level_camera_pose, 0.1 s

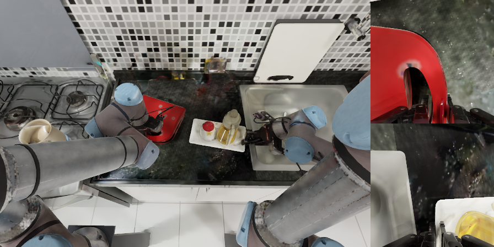R 259 788 339, -49 86 9, -85 -50 16, 8. L -176 758 350, 0 100 0, -37 0 -93, 27. Camera 948, -1 87 48, 100 1 0
R565697335451586509415450516008 L456690338500600500463500407027

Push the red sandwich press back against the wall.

R565697335451586509415450516000 L460689343500600500466500406000
